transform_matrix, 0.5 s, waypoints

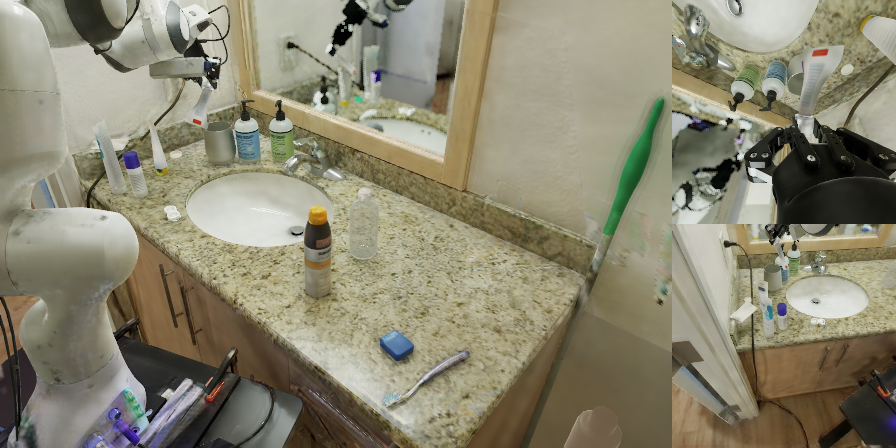R 755 247 239, 57 5 -82, -21 97 -9, 30. Camera -312 -538 650, 77 30 -56, 36 -93 0
matrix: -0.795 -0.208 0.569 0.755 -0.221 0.974 0.048 0.247 -0.564 -0.088 -0.821 0.239; gripper: 0.030

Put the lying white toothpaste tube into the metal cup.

matrix: -0.780 -0.212 0.589 0.770 -0.225 0.973 0.053 0.250 -0.584 -0.091 -0.806 0.238; gripper: 0.000
